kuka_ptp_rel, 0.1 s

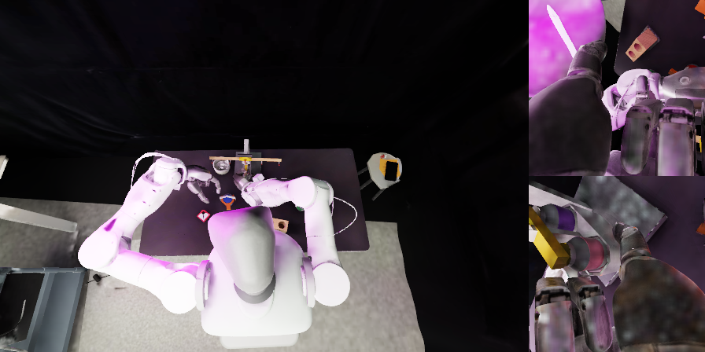R joints 101 1 -49 82 -136 15 -27, 525 45 93, 83 -26 -49, -29 -96 2, 52, tips -48 -67 196, -44 -133 201, -24 -81 96, -2 -80 90, 17 -88 80. L joints 111 -71 -16 103 -80 45 29, 338 189 285, -60 -29 -75, 74 -57 -36, 53, tips -48 66 189, -47 135 195, -24 86 93, -4 87 86, 15 92 76. Camera 41 -14 1267, 36 -2 -93, -3 -100 2

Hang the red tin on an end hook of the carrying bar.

R: GRIP(54.9)
L: GRIP(55.9)
